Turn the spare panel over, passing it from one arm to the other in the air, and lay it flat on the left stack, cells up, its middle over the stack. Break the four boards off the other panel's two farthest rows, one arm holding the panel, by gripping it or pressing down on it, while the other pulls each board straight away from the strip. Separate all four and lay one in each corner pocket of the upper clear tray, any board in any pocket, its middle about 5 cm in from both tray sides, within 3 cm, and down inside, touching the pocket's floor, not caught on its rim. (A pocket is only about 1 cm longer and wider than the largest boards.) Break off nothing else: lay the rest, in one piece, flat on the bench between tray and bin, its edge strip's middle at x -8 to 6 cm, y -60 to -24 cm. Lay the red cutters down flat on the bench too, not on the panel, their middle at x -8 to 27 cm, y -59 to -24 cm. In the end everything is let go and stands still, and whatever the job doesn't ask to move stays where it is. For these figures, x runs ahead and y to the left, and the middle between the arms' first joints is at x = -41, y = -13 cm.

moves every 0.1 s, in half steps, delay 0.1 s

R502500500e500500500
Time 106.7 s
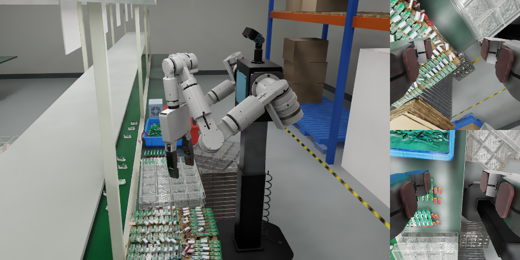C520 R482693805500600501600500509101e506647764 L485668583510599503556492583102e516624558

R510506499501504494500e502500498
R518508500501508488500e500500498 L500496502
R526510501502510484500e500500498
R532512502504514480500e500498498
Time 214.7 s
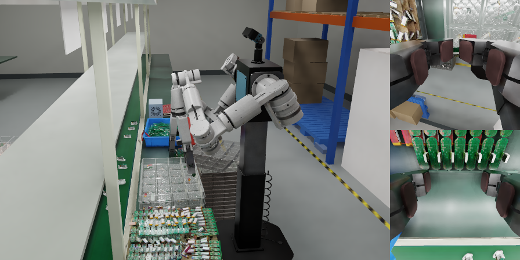C520 R458736778491600499507499400101e526678805 L495692618517596478489524596015e506623577

L502506498
hold
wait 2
L500524498e506522503
L503570494e522564502
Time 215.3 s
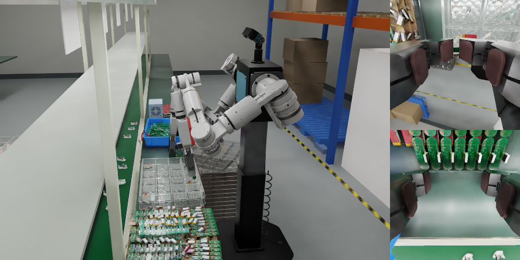C520 R458736778491600499507499400101e526678805 L495695618517596478489524596015e508627577

L509578495500498500500e528570501
L510540497e514534502
L504508498
hold
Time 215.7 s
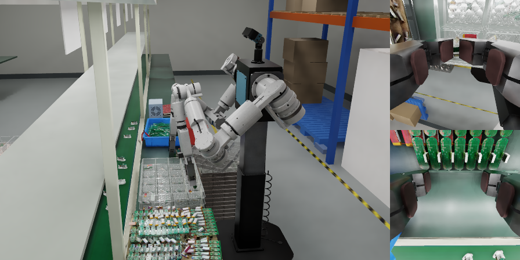C520 R458736778491600499507499400101e526678805 L496706617518596478488524596015e511636577

hold
hold
L500500500500500500512
L500498500500500500512
L500494500500500500505e502518520
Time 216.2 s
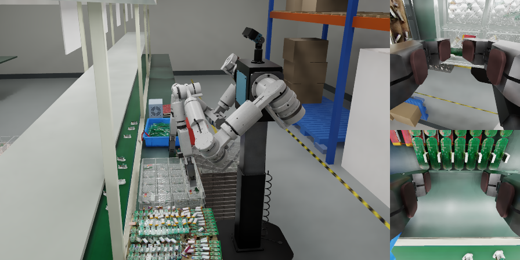C520 R458736778491600499507499400101e526678805 L496706617518596478488524596025e511636577

L500490500500500500505e503522527
L503472506
L500452504
L498436502500500500538
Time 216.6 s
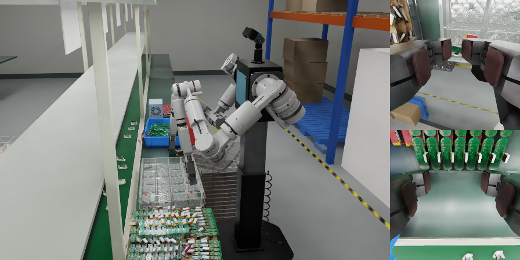C520 R458736778491600499507499400101e526678805 L496701616518596478488524596027e511637580

L498426502500500500539
L496442502500500500540
L498462502500500500535
L500482502500500500514e493476491
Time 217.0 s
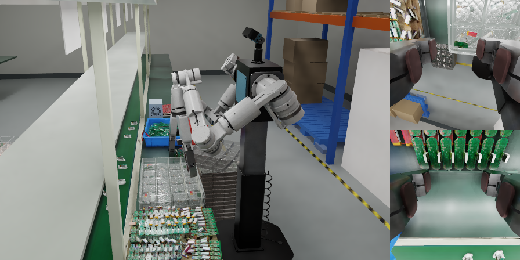C520 R458736778491600499507499400101e526678805 L496689617518596478489525596094e507630583

L498496502e497484488
L498498498
hold
hold
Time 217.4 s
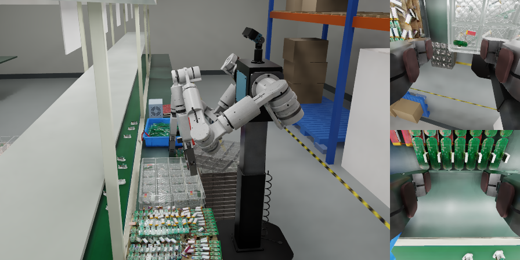C520 R458736778491600499507499400101e526678805 L495687618518596478489524596101e507627582

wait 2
R502498500
R502494500
R500488500
R498484500
R498464498500500500480
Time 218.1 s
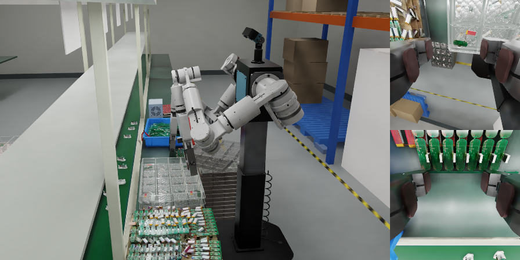C520 R458735779491600500507500400101e525677804 L496687618518596478489524596101e507627582

R500446500500500500480
R496420500498500500472
R496404498498500500473
R492392495500500502472
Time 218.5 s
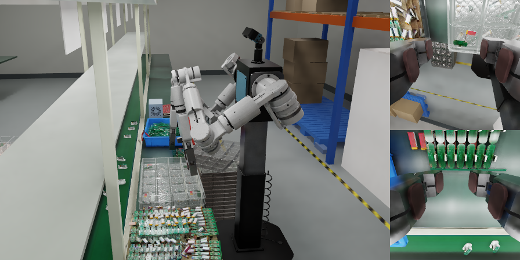C520 R459722780492600500507500400054e518672801 L496687618518596478489524596101e507627582

R494388495500500502476
R494434495498500502505
R494482495
hold
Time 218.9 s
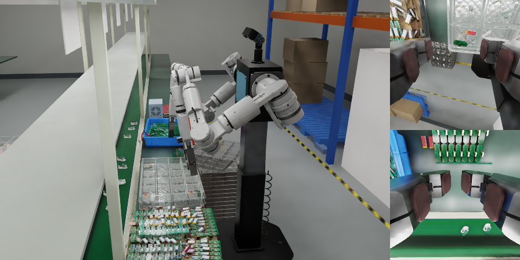C520 R458704779491600499507499400027e508664795 L496687618518596478489524596101e507627582

hold
hold
hold
hold
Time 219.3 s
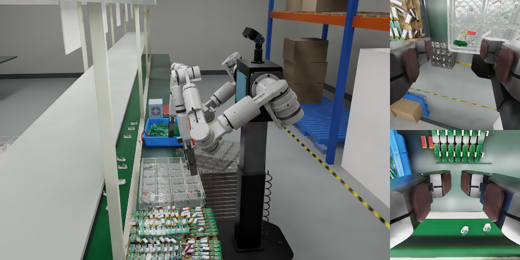C520 R458704779491600499507499400028e508664795 L496687617518596478489524596101e507627582

hold
R479504512502500502500e496498514
R422510550501498510500e489496549
R362512605504494519500e482490589
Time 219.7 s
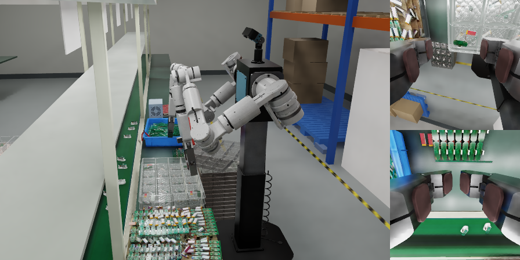C520 R454705780489599498508499400025e507663798 L496687617518596478489524596101e507627582

R328508656508494523500e481482615
R330496691511496525500e487478619
R361486684513498524500e497478602
R417488632510500515500e501484568
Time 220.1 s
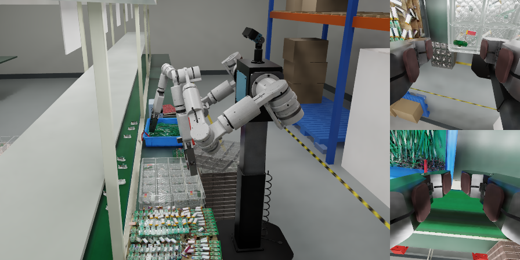C520 R419706813472596503513507401027e504660819 L496687617518596478489524596101e507627582

R474494555504500504500e501492528
R497498512
hold
hold
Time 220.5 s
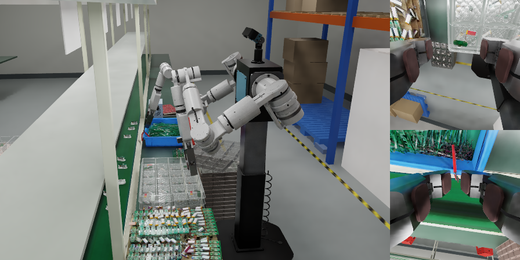C520 R412704825467594506512511401028e504658826 L496687617518596478489524596101e507627582

hold
hold
hold
hold
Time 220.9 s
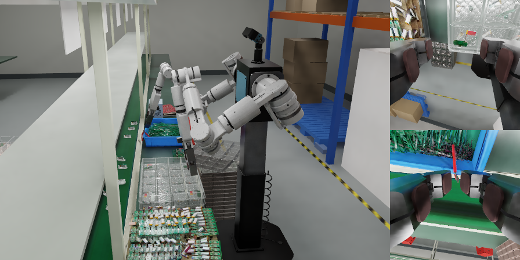C520 R412704825467594506512511401026e504658826 L496687617518596478489524596101e507627582

hold
R494520501e507510493
R481556504e517524478
R483564504e519526476
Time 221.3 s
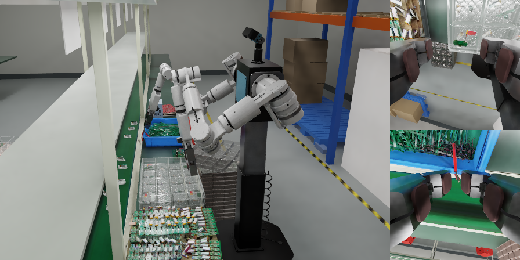C520 R410707826467594506513511401028e505659825 L496687617518596478489524596101e507627582

R496534500e511514489
R502510498
hold
hold
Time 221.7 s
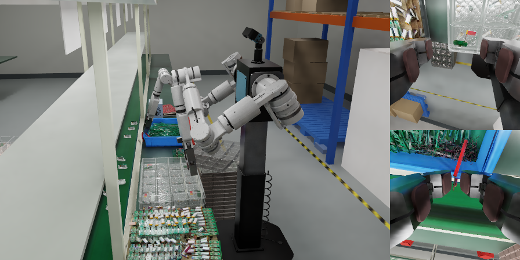C520 R409714826468594507512511401025e507662823 L496687617518596478489524596101e507627582

hold
hold
hold
R498502500
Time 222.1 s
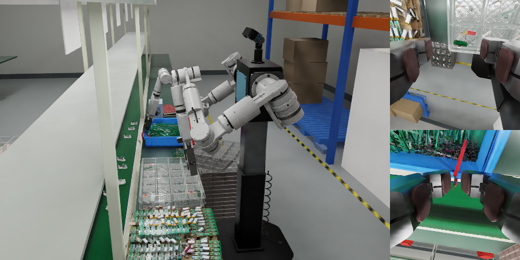C520 R409714826468594507512511401029e507662823 L496687617518596478489524596101e507627582

R496506502
R498506502
R498506502
R496504500
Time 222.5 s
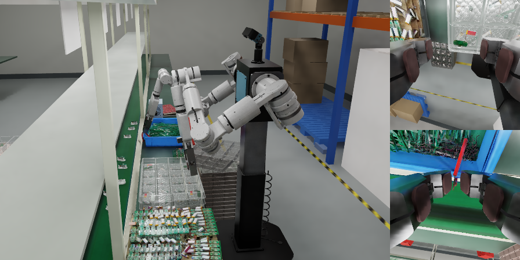C520 R408714826468594506512511401025e507662823 L496687617518596478489524596101e507627582

R498504500500500500496
R498504500
R498506500500500500505
R498506502
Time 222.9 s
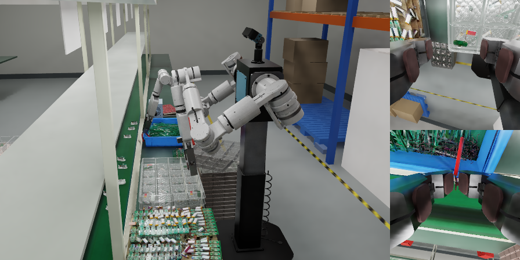C520 R408715826467594506512511401022e507663823 L496687617518596478489524596101e507627582

hold
R500504500500500500494
R498504500500500500494
R498504500
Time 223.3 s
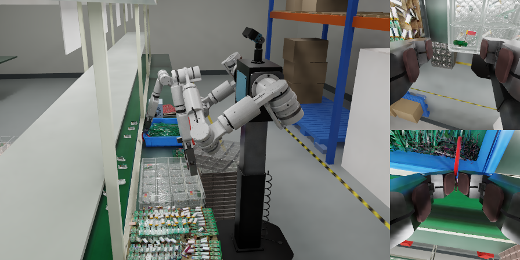C520 R408716826468594506512511401017e508663823 L496687617518596478489524596101e507627582

hold
R498504500
R498506500
hold
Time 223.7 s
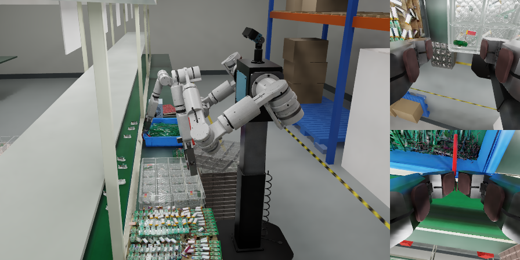C520 R407717826467594506512511401016e508663823 L496687617518596478489524596101e507627582

hold
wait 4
R500492500
R500482502
R498462502
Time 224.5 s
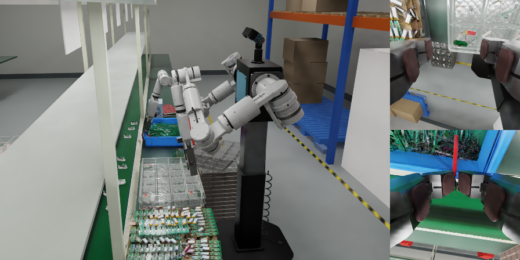C520 R407716826468594506512511401016e507662823 L496687617518596478489524596101e507627582

R498444500
R496424500
R496412498
R506416479494504501500
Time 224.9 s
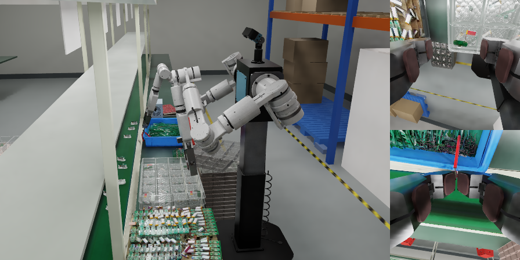C520 R408704826468595506512511401016e502657822 L496687617518596478489524596101e507627582

R516424462488506499500
R522434446486506498500
R527440437482508500500
R514468461490504501500
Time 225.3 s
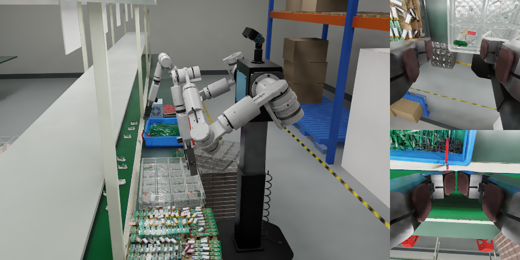C520 R413688818469595500508502400016e495649818 L496687617518596478489524596101e507627582

R499492490
hold
hold
hold
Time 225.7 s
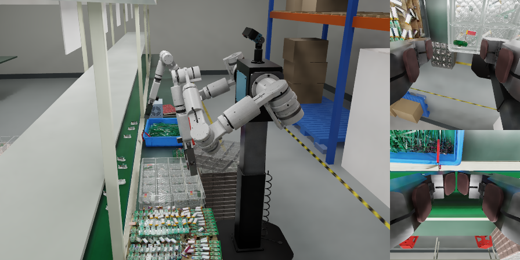C520 R414685814469595497507499400016e494648816 L496687617518596478489524596101e507627582

R497510506
R499520512502498500500
R500524514506498499500
R498526516
R498526514504498500500
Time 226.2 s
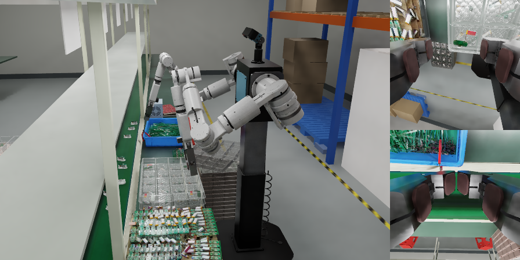C520 R413689816469595498508501400016e496650817 L496687617518596478489524596101e507627582

R498524514504496500500
R499522512504496500500
R501518512
R501518510504500500512
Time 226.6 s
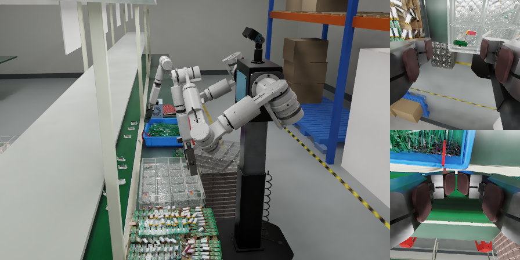C520 R413694819469595500510503401016e498653819 L496687617518596478489524596101e507627582

R499516510504498500512
R499514508
R499514510502500500500
R499512508
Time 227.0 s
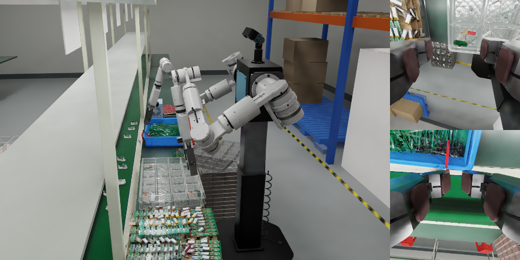C520 R412697821468595502510506401028e500655820 L496687617518596478489524596101e507627582

R499512506504498500500
R499510506
R501510506e506504515
R499508506e506502515
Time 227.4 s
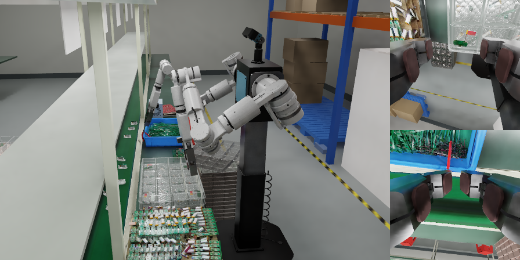C520 R412700822468595504511508401025e501657821 L496687617518596478489524596101e507627582

R499508508
R500508504502498500500
R500506502
R500506504
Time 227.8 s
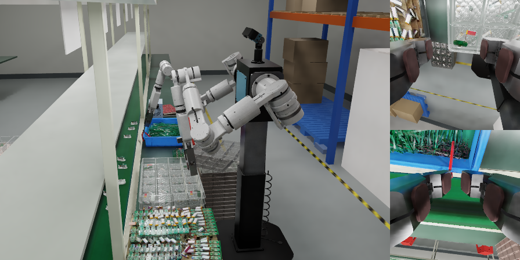C520 R412701823468595504511508401026e502657823 L496687617518596478489524596101e507627582

R500506504
R500504504
R500504502502500500500
R500504502
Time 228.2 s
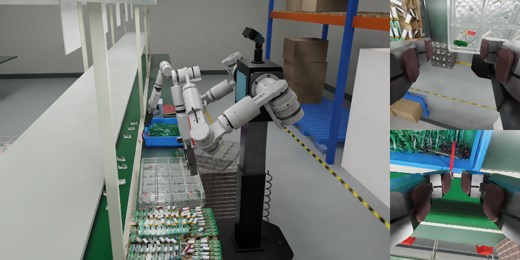C520 R412702824468595505512509401029e503658823 L496687617518596478489524596101e507627582

R500504502
R500504502
R500504502
R500504504502498500500
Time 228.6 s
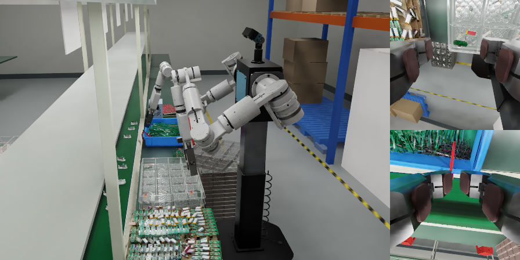C520 R412703824468595505512509401026e503658823 L496687617518596478489524596101e507627582

R500504504
R500506502
R500504502
hold
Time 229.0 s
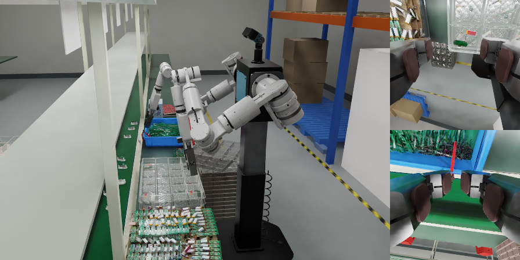C520 R412704825468594505512510401026e504659823 L496687617518596478489524596101e507627582

hold
hold
hold
hold
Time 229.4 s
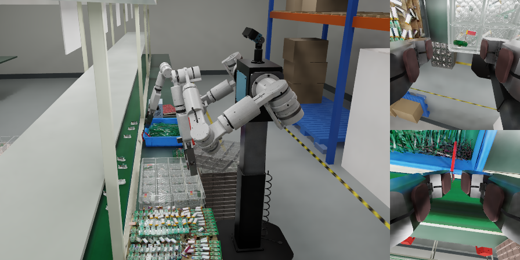C520 R412704825468594505513510401028e504659824 L496687617518596478489524596101e507627582

hold
R493520505e507508493
R482556516e516524480
R484566516e519526478
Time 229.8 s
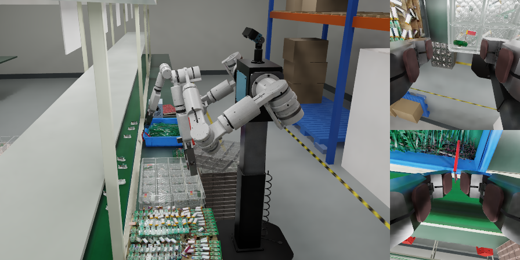C520 R410707827467594506513511401025e505660823 L496687617518596478489524596101e507627582

R496536504e509512489
R500508498
hold
hold
